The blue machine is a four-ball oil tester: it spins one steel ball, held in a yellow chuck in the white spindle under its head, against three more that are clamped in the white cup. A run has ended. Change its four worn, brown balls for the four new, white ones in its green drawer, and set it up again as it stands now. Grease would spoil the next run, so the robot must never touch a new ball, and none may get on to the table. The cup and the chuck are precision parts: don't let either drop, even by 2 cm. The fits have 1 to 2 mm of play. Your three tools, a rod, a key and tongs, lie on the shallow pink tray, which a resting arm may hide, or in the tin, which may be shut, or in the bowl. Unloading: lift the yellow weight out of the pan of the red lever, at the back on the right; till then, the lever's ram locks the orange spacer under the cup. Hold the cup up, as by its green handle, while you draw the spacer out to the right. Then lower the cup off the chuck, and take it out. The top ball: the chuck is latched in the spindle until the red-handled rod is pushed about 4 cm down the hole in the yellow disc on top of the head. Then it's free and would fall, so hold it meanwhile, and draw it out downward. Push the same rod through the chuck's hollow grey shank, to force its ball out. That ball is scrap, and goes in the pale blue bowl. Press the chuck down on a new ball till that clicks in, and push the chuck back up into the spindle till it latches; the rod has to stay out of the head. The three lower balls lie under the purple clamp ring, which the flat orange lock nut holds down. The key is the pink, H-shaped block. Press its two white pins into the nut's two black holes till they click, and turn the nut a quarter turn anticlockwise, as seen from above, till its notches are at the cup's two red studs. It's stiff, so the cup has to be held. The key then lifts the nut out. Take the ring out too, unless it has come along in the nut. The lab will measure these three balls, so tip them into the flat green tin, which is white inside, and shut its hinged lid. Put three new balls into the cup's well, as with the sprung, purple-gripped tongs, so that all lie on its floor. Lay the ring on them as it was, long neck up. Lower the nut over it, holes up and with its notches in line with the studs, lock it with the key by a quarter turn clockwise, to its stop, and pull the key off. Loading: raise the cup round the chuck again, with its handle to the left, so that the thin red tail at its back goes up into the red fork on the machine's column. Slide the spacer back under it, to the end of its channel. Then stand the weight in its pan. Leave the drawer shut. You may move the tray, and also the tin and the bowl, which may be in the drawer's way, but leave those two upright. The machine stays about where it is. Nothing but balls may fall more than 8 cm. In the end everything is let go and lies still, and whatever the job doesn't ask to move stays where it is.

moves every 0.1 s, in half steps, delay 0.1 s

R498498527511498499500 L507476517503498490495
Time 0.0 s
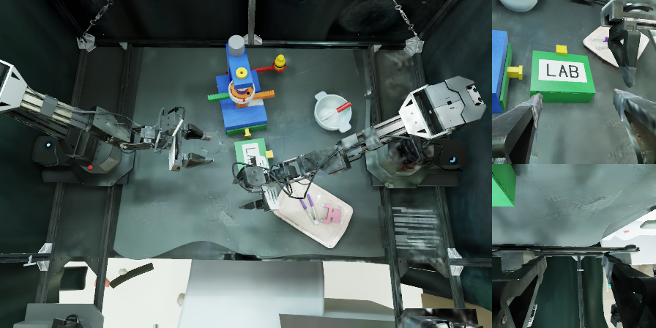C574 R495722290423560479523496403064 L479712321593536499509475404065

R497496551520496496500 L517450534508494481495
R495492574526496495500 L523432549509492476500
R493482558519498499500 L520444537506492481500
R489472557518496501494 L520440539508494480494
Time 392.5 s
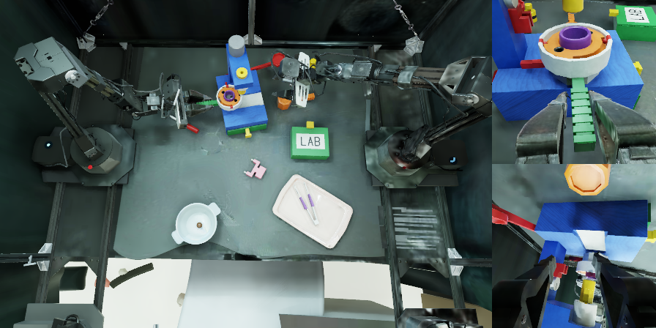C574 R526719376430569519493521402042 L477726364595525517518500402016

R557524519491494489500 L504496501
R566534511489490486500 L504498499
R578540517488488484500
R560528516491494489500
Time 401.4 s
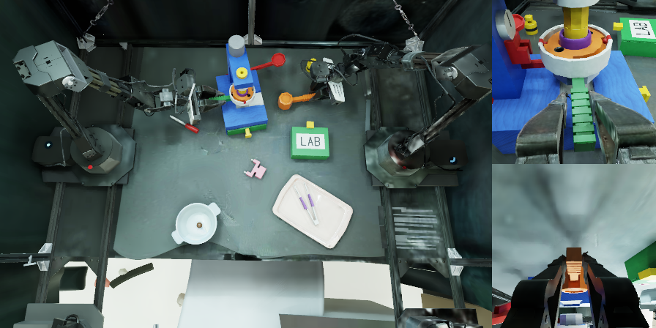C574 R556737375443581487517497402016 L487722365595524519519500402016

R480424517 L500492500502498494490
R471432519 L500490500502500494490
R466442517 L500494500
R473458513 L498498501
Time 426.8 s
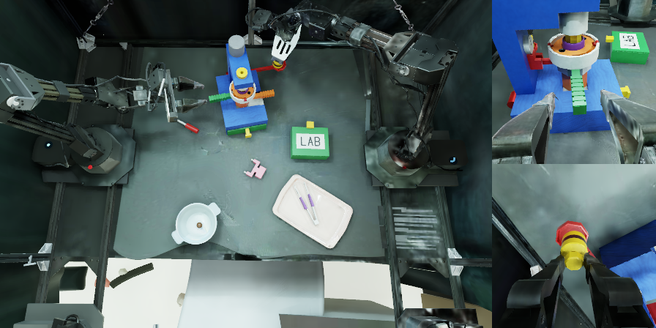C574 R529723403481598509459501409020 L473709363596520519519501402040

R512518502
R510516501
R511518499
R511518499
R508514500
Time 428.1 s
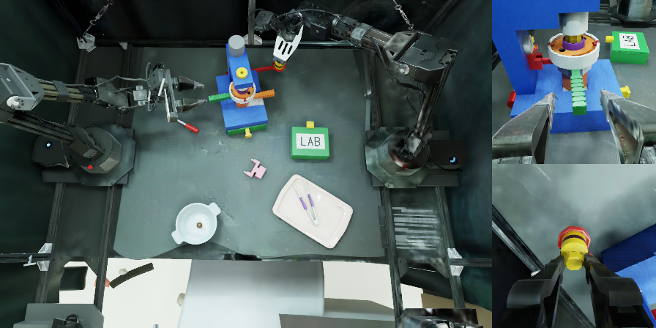C574 R531725403482598508458499409020 L473709363596520519519501402040

hold
hold
R500500500500500500514
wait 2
R498496499502500501490
R498496499502500501489
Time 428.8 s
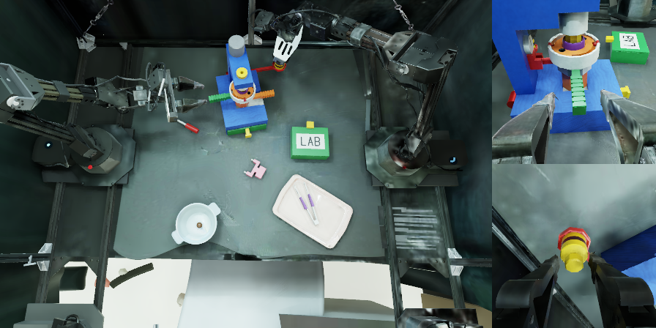C574 R531725403483598507458499409029 L473709363596520519519501402040

R498494499501500502493
hold
hold
hold
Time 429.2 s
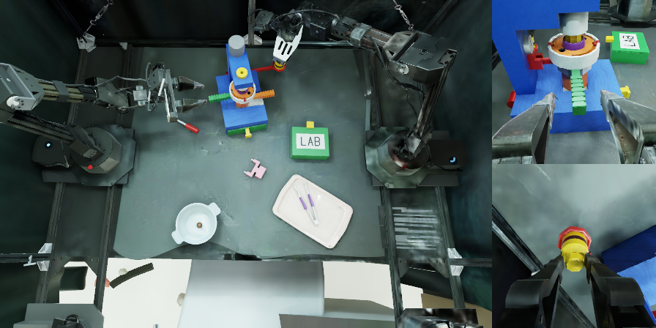C574 R531725403482598508458500409022 L473709363596520519519501402040

R501498498500500500518
R500496500500500500518
R500496500500500500510
hold
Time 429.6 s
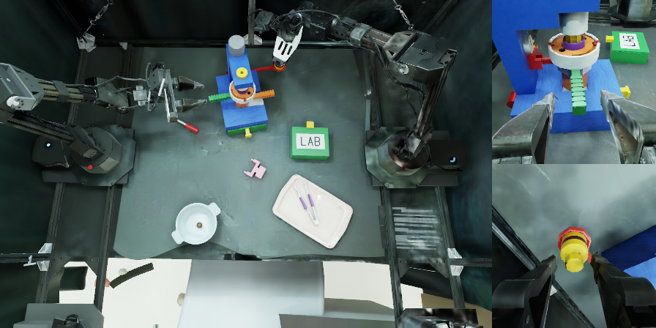C574 R531725403482598508458499409039 L473709363596520519519501402040

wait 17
R502474499
R507448496
R516430494
R521428494
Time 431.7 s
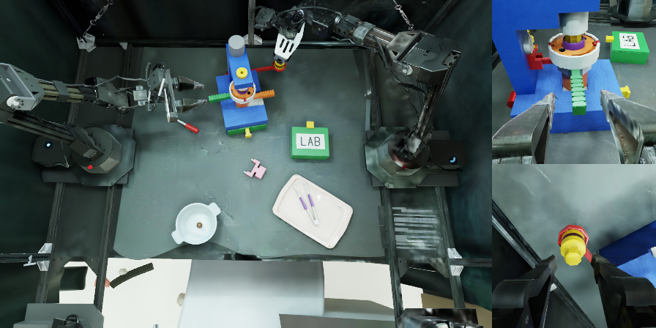C574 R532718402482598507458499409039 L473709363596520519519501402040

R550436494
R575440493
R575460493
R559482491
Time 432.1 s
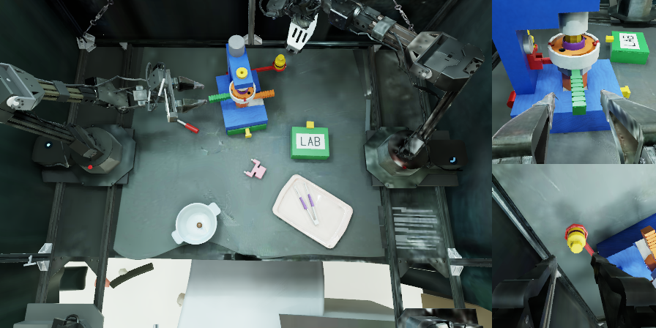C574 R541706401481598509458500409039 L473709363596520519519501402040

R541496489
R530500490
R527504494
R525506495
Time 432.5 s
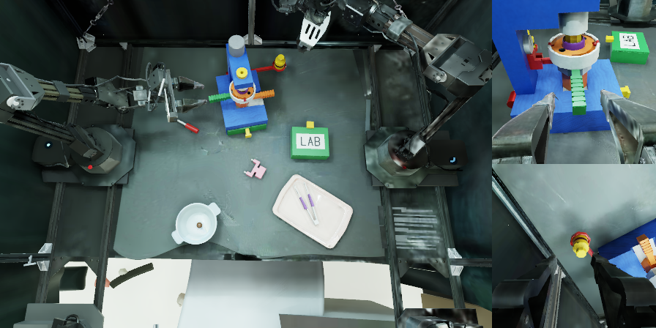C574 R546703400481598509459500409039 L473709363596520519519501402040

R525506495
R522506496
R521506494
R518510495
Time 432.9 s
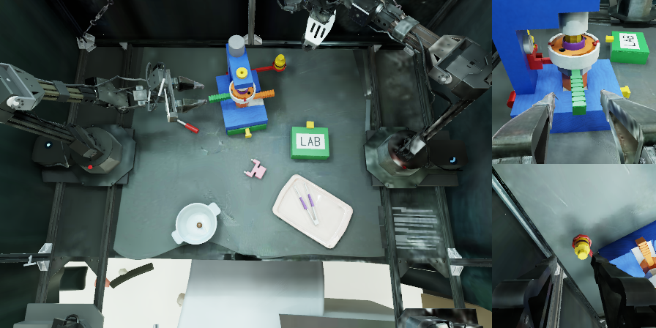C574 R549702400481598509458500409039 L473709363596520519519501402040

R514512496
R509514497
R509516498
R507516498
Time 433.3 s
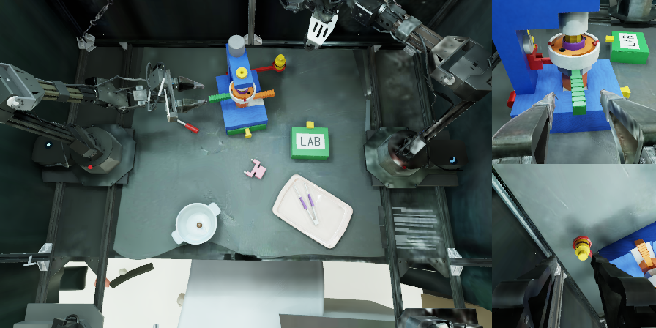C574 R550701399481598509458500409039 L473709363596520519519501402040

R506514500
R504512499
R502512499
R501510498
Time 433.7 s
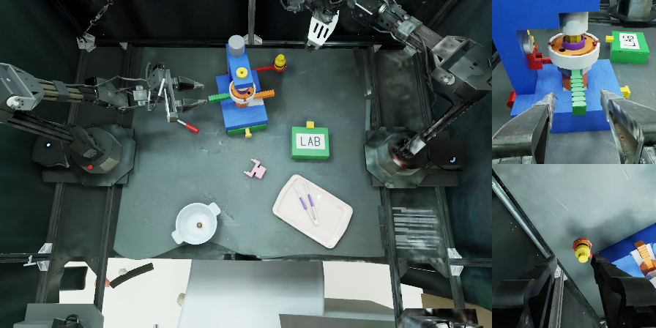C574 R550702399481598509458500409039 L473709363596520519519501402040

R500508500
R500506500
R499504502
hold
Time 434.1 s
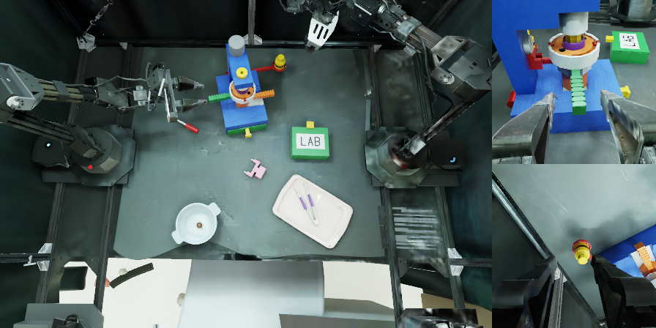C574 R551702399482598508458500409039 L473709363596520519519501402040

hold
hold
hold
hold
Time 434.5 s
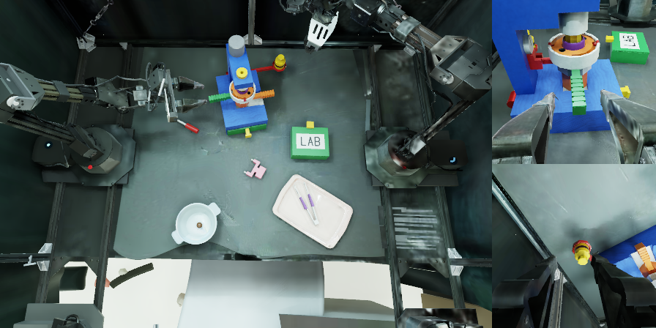C574 R551703399482598508458499409039 L473709363596520519519501402040

hold
hold
hold
hold
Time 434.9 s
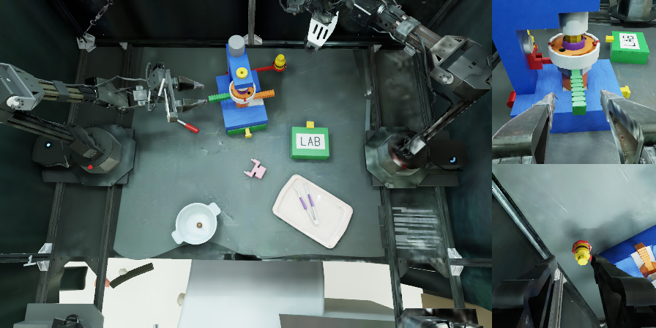C574 R551703399482598508458499409039 L473709363596520519519501402040

hold
hold
hold
hold
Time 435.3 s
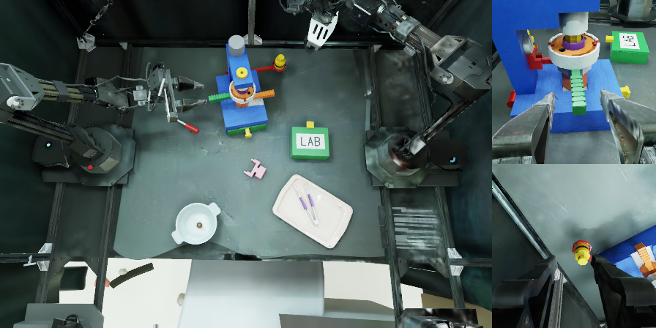C574 R551703399482598508458499409039 L473709363596520519519501402040

hold
hold
hold
hold
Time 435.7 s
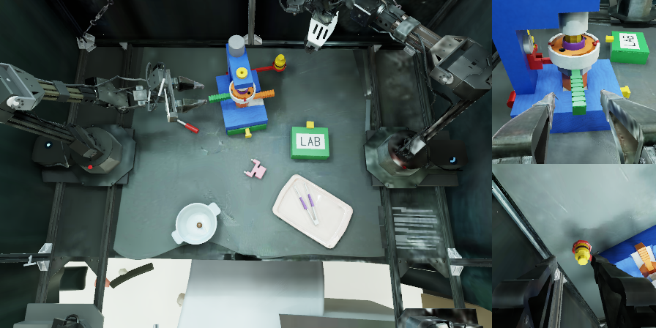C574 R551703399482598508458499409039 L473709363596520519519501402040

done
